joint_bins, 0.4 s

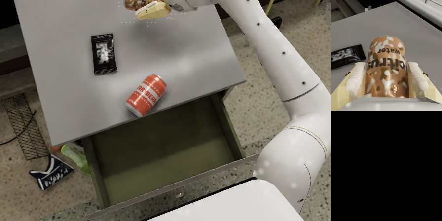R joints -14 34 41 44 10 65 -43, 714 -102 112, 47 67 -57, 82 -57 1, 72. Camera 245 6 830, 22 -8 -97, -34 -94 0

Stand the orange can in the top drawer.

125 110 126 135 125 150 126 49
